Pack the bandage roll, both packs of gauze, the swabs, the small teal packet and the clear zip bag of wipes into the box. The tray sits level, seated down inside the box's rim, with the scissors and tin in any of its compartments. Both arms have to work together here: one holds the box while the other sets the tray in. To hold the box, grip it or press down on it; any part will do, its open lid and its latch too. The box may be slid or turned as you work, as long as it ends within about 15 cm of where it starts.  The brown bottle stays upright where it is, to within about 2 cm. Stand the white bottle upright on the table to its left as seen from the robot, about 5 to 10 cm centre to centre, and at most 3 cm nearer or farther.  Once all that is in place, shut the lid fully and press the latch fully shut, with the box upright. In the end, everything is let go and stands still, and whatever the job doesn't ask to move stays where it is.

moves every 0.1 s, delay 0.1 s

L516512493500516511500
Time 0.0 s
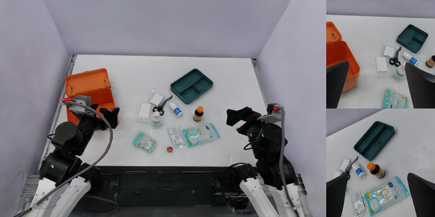C558 R575670352499518598591542494086 L449661351527502596594479474086

L532525487500532521500
L535536486499539528500
L535542487498541530500
L532544489498540530500
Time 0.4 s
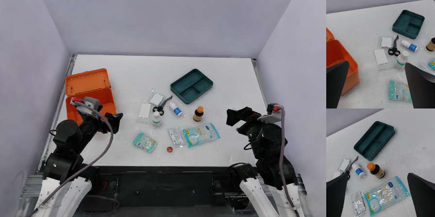C558 R575670352499518598591542494086 L454667351544510589590493457086

L529544490498538529500
L527543490499537529500
L524542490499536528500
L523540490499536528500
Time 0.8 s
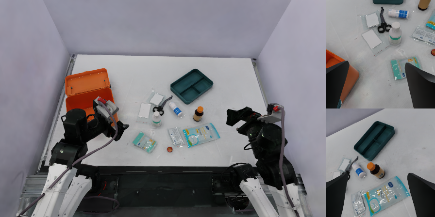C558 R575670352499518598591542494086 L461682350564532570571511430086

L523536490500536527500
L524529491501537526500
L523525492502537525500
L523524494502537524500
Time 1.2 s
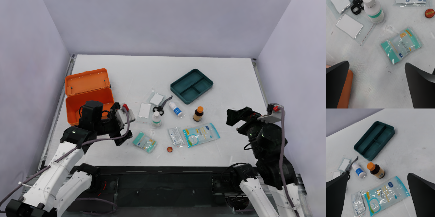C558 R575670352499518598591542494086 L467697348571557542539518410086

L522525496502535524500
L523532496501535524500
L524537496501535525500
L520539494498536526500
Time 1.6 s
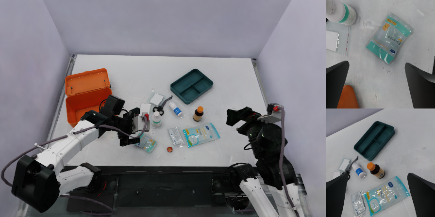C558 R575670352499518598591542494086 L476709346564575513500517401086

L514537492496536526500
L510526496497534523500
L509518499498532521500
L507515499498523514500
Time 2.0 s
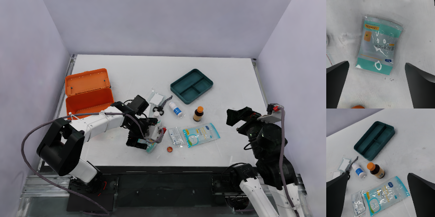C558 R575670352499518598591542494086 L482723345543589489464506407086

L505514498498515509500
L500509496498508505500
L500501497499504502500
L501497497499503501500
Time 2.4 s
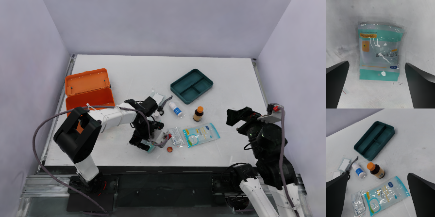C558 R575670352499518598591542494086 L484729345532593482451500413086

L501495497
L500495497
L501495497
L501495498
L501496498
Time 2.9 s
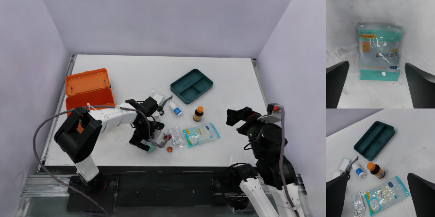C558 R575670352499518598591542494086 L484728345532593482450500414086

L499498498
L499500498
hold
hold
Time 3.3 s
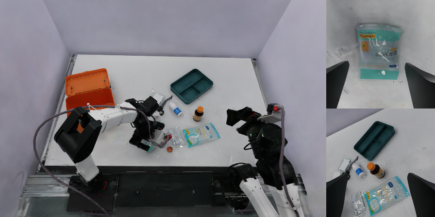C558 R575670352499518598591542494086 L484727345531593481449499414086

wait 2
L502504501501503498500
L503509502502505497500
L503514502502504497500
L502520500
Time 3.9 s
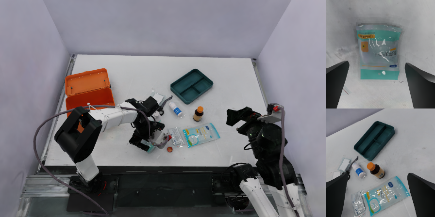C558 R575670352499518598591542494086 L484728345531593481446501416086

L500523498
L499524496499500500500
L499520496
L498516496499500500500
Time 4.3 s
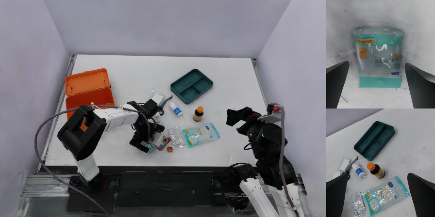C558 R575670352499518598591542494086 L484734345530593480445500416086

L498512495
L497508495
L497507495499500500468
L497507495499500500468
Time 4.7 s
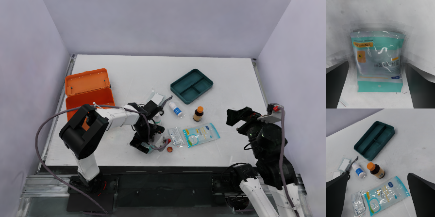C558 R575670352499518598591542494086 L484735345530593480445500416082

L497507495498500500477
L497507495498500500492
L497507495498500500492
L497507495498500500492
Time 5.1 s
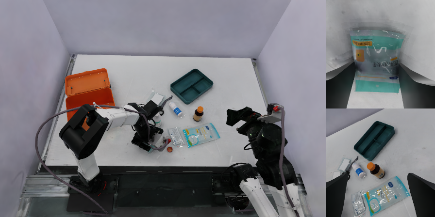C558 R575670352499518598591542494086 L484735345531593480445500416063

L490498488495500503490
L484489481492500506490
L483468479492500507490
L482448479491499507490
L489428487495499504490
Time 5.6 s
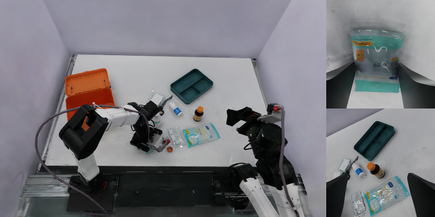C558 R575670352499518598591542494086 L481732341525593474445492417063

L497418495
L503427502502499497490
L506440506504499495490
L502463502503499497490
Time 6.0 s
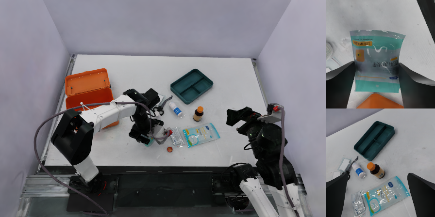C558 R575670352499518598591542494086 L484711344529593478445497417063

L500476499
L498485497
L498486498
L500486499502499498490
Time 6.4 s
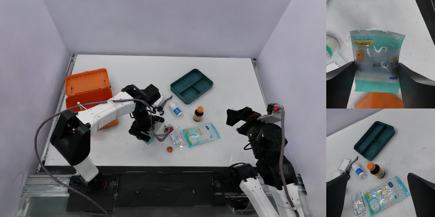C558 R575670352499518598591542494086 L484708344528593477445496417063

L500486500502499497490
L501487500502499497490
L501491500
L501496500
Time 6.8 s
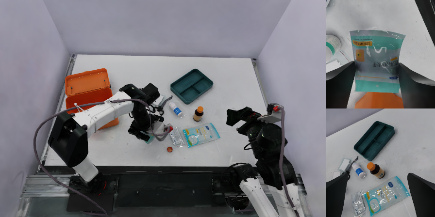C558 R575670352499518598591542494086 L484705344530593480445500417063

hold
hold
hold
hold
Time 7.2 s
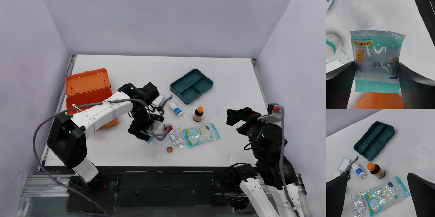C558 R575670352499518598591542494086 L484705344531593480445500416063

hold
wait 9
L487492505497485502490
L474483510494470503490
L462474521494459502490
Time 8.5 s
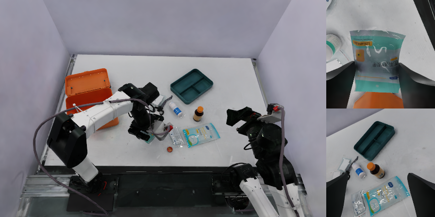C558 R575670352499518598591542494086 L482704345532593480453497412063

L456467527496454500490
L455465528498454499490
L455466527499454498490
L454472528499454498490
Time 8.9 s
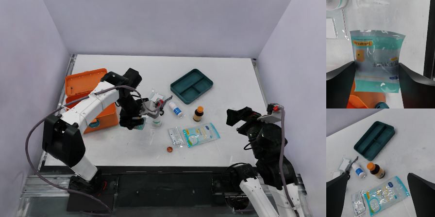C558 R575670352499518598591542494086 L469696356538592494498495400063

L452477530499454498490
L450483532500453498490
L449486534500452499490
L451491534501451499490
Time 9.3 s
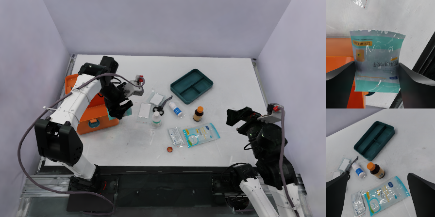C558 R575670352499518598591542494086 L453691365539591510544491411063

L454494536502451499490
L458498535503450500490
L460499534503450500490
L460498533504449500490
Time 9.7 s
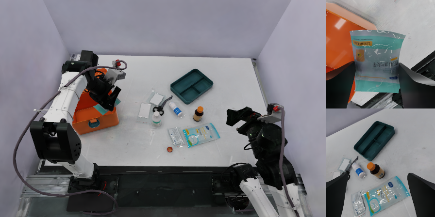C558 R575670352499518598591542494086 L441690373533591526580488441063

L458499532504449500490
L458502532504448500490
L459506531504447500490
L465511528505447500490
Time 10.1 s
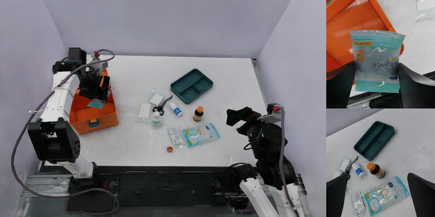C558 R575670352499518598591542494086 L431689380519590540598487483063

L468516525505448500490
L477525521506456500490
L482528520508463501490
L488538519509477503490
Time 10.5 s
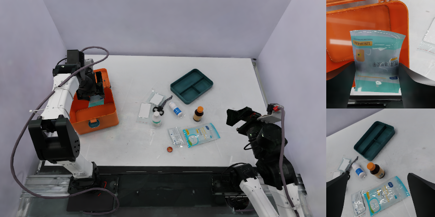C558 R575670352499518598591542494086 L426695383506590544597484520063

L493542518510489504490
L496546518510495505490
L498547518510498505490
L499549517508498505490
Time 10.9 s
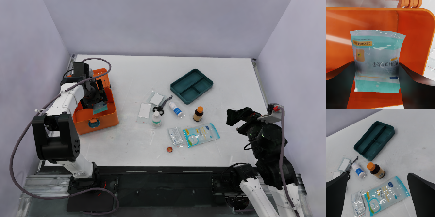C558 R575670352499518598591542494086 L426710383501590544593483531063

L498552514506498505490
L497545509504498505490
L496538504503498505490
L495521503503498505490
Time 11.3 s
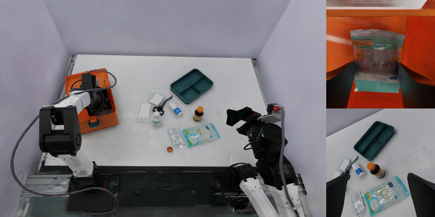C558 R575670352499518598591542494086 L428728383502591542593483531063

L494511502502498505490
L493504503503498505514
L493503503503498505514
L493503503502498505512
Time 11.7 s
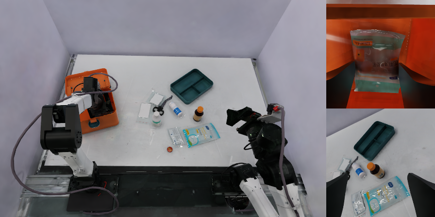C558 R575670352499518598591542494086 L429730383502591542593483531069

L493503502502498505500
L493503502502498505500
L493503502502498505500
L494503501502499505500
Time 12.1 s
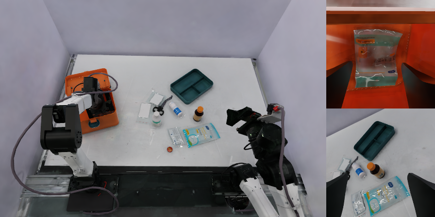C558 R575670352499518598591542494086 L428730383501590543593484532075

L496502500501499504500
L497501501
L498499501
hold
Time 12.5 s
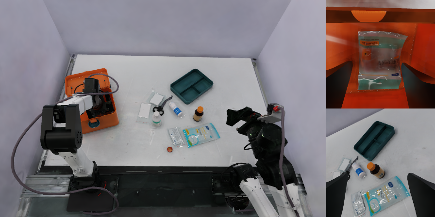C558 R575670352499518598591542494086 L427731384496590544594488533075

hold
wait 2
L500485486494501499500
L499470472488501498500
L497447473489501498500
